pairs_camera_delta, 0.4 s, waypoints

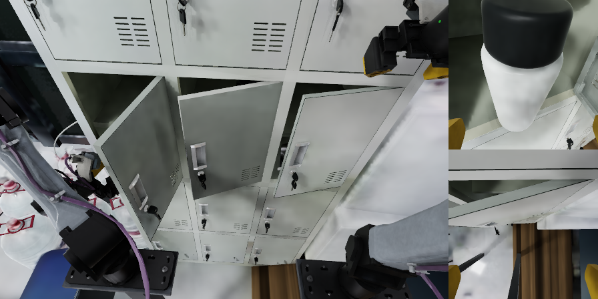R 321 -142 435, 3 25 97, 100 5 -4, 93. L -354 65 762, 49 -44 75, 87 31 -38, 92. Camera 525, 2 -68 -73

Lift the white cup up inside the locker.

L: position x=-3 y=+27 z=+42 rotation rx=+4.6 ry=-2.8 rz=+3.4 grip=+1
